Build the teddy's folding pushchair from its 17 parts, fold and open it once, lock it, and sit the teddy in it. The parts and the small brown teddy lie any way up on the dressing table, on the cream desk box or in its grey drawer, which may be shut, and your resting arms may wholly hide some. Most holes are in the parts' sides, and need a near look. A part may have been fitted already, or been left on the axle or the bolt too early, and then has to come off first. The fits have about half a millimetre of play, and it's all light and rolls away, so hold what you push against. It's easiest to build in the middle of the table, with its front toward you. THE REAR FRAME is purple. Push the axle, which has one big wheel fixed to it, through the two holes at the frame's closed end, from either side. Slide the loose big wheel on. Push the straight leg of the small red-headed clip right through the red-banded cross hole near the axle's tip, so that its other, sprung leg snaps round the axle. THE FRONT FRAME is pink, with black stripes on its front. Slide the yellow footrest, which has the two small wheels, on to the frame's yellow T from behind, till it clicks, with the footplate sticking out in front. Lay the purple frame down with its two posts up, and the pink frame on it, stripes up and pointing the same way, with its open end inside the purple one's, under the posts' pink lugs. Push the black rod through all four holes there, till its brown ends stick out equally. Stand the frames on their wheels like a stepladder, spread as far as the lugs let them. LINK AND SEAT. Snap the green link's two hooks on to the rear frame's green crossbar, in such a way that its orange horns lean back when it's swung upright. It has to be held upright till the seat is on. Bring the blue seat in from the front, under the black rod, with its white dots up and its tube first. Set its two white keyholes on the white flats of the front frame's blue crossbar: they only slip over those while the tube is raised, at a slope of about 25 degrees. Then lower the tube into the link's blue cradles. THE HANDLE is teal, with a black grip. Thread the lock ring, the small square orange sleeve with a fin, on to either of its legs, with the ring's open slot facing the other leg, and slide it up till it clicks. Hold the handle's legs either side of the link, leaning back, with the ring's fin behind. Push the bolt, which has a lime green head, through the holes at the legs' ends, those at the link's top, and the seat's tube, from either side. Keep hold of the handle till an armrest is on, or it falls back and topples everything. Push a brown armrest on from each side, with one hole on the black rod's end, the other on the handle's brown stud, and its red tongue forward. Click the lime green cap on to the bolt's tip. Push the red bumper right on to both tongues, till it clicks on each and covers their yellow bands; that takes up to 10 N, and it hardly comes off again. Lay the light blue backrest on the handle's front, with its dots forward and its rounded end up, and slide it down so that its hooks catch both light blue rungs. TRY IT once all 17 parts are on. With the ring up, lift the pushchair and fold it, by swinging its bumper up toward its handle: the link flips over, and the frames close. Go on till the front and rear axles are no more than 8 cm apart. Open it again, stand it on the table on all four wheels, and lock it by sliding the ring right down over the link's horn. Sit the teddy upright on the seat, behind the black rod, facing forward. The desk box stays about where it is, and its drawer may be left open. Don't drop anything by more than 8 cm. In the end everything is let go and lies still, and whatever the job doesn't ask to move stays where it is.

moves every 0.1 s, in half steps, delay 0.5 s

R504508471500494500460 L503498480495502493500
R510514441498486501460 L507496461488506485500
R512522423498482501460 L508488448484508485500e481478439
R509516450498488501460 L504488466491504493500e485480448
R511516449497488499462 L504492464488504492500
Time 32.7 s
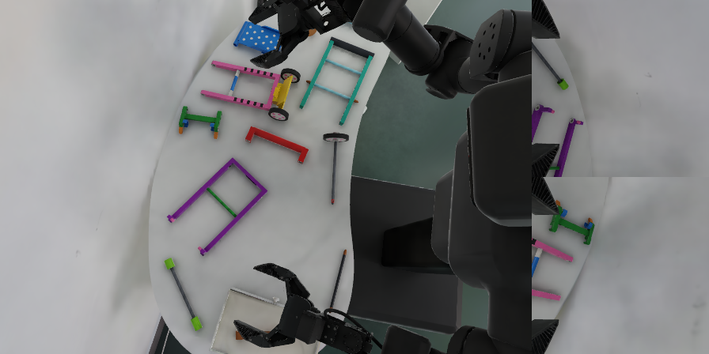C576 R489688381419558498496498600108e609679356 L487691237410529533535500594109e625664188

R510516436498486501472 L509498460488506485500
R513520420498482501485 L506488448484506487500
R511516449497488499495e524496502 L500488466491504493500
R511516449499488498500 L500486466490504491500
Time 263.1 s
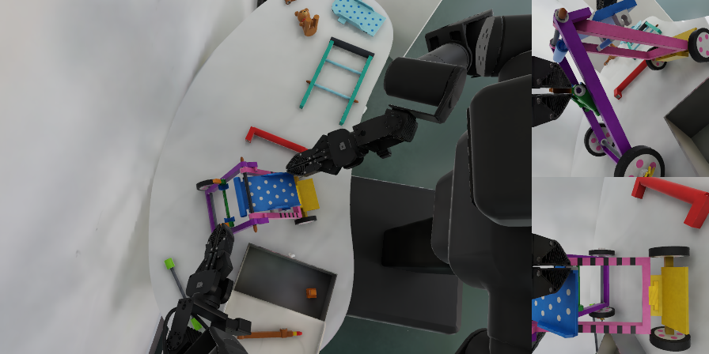C576 R517694301421559483520499402004e622671366 L481695270514543589420558484008e522613170

R494498500
R489494498
R484492497
R482490498
R483492500
R482492498498500501497e472504504
R489494500e479500508
R496498501
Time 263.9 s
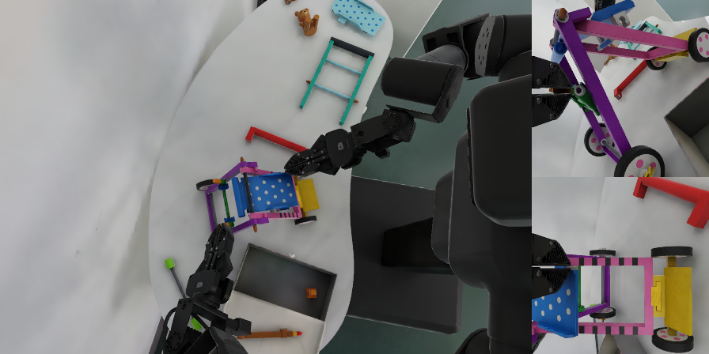C576 R516693301421560483520499402004e620672365 L481695270514543589420558484008e522613170

R497506499
R496512500
R493516498
R496516500
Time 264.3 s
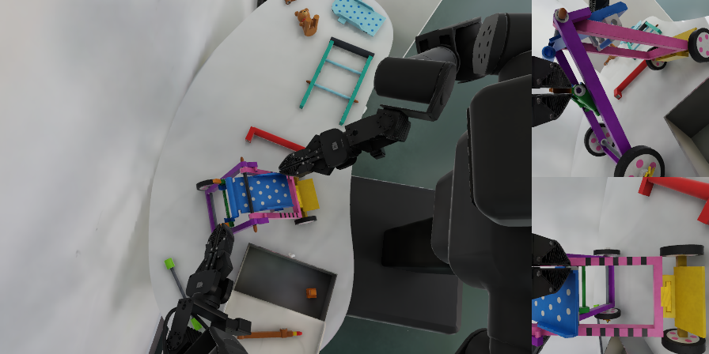C576 R513692300421559483520498402004e617674364 L481695270514543589420558484008e522613170

R497512499
R497512499e492494512
R496514500e492494514
R498512501
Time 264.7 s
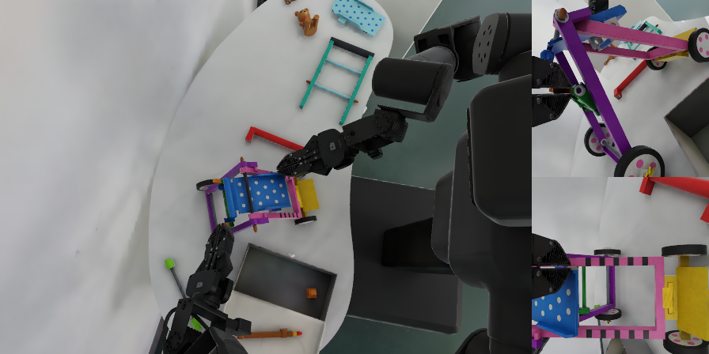C576 R511693300421559483520498402004e616673365 L481695270514543589420558484008e522613170

R500506500
R502506499
R503506501
R503506501
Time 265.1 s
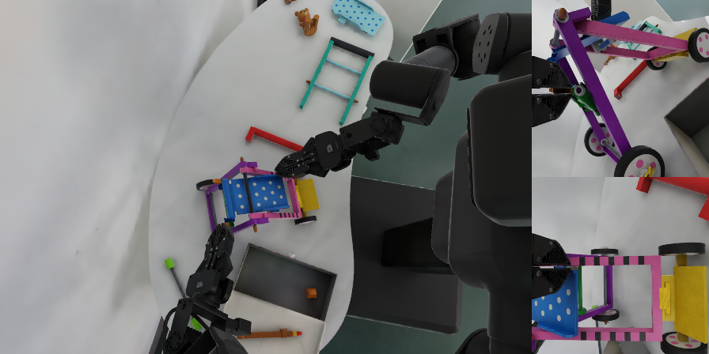C576 R510695300421559483520498402004e616673366 L481695270513543589420558484008e522613170

R503506501
R502506499
R502506499
R502504499
R503504501
R503506501
R502504499
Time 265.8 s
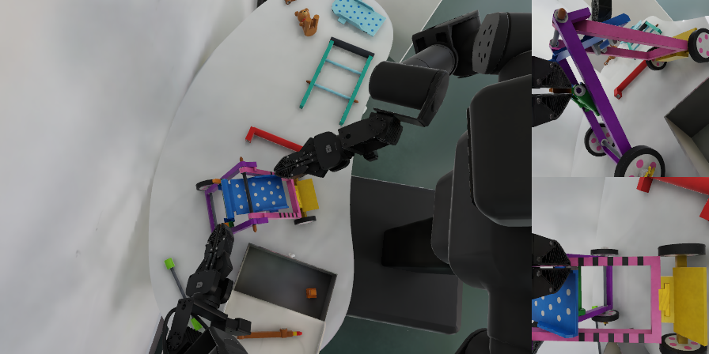C576 R510695300421559483520498402004e616672367 L481695270513543589420558484008e522613170

R502504499
R503504501
R498502501503500484497
R496498500505500473497
R481484501505500473497 L496500500
R478482500503500475497e382492504 L496500500
R478484500505500479497e395466540 L496500500
R485486499506498481497
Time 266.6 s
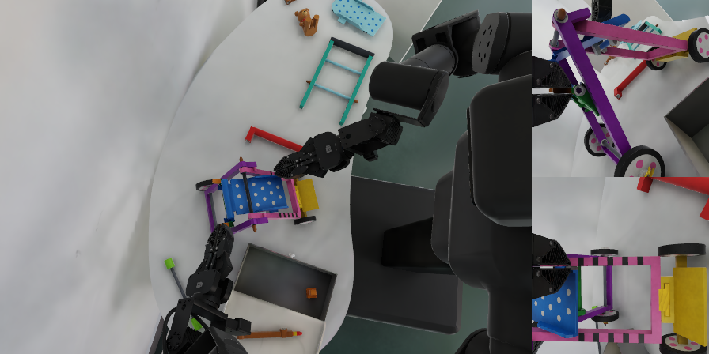C576 R511696300423561483520498402004e613673366 L481695270514543589420558484008e522613170

R485488501505500485497
R487488500504500488497e440460533
R490490502504500488497e446454539
R493490503505500490497
